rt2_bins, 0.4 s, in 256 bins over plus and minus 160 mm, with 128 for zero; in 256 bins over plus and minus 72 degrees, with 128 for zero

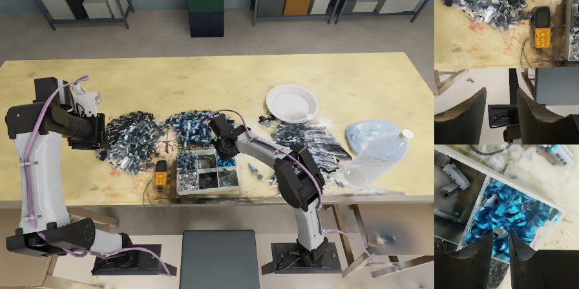R 372 -34 53, 36 21 -91, 50 -87 0, 17. L 277 350 316, 46 -1 -89, -3 -100 0, 35. Camera -86 -16 895, 53 1 -85, -1 -100 -2

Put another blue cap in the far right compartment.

0 128 128 128 128 127 128 170 128 128 128 128 128 128 151
